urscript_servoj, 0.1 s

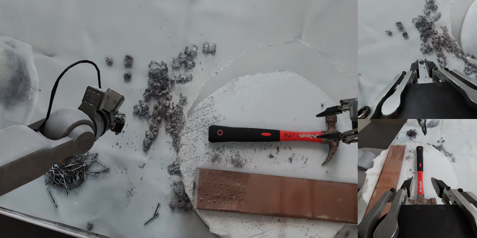R joints -8 48 -36 43 26 22 -83, 504 -232 206, -12 69 -71, 98 17 0, 49. L joints 27 -38 46 -89 -81 27 -24, 469 242 72, 40 -12 -91, -27 -96 1, 17. Camera 148 19 1288, 27 6 -96, 21 -98 0
servoj([-0.1386, 0.8426, -0.6350, 0.7565, 0.4500, 0.3792, -1.4537]) # right
rq_move(130) # right
servoj([0.4763, -0.6578, 0.7983, -1.5597, -1.4194, 0.4778, -0.4249]) # left
rq_move(212) # left

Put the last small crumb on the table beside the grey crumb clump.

rq_move(128) # right
servoj([0.3749, -0.7246, 0.7950, -1.3301, -1.3698, 0.5293, -0.2579]) # left
rq_move(255) # left
